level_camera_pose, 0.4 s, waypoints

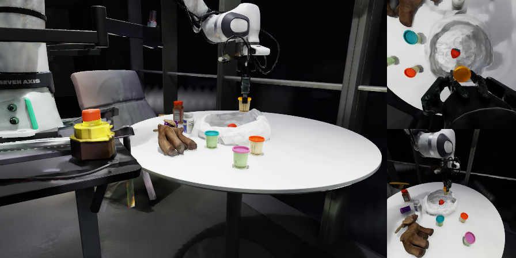R 205 150 1013, 1 100 1, 20 -1 98, 51. Camera 296, 0 26 97, 100 0 0
R551538503501600501520499598051

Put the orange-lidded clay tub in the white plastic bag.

R555538504500600499519501598011
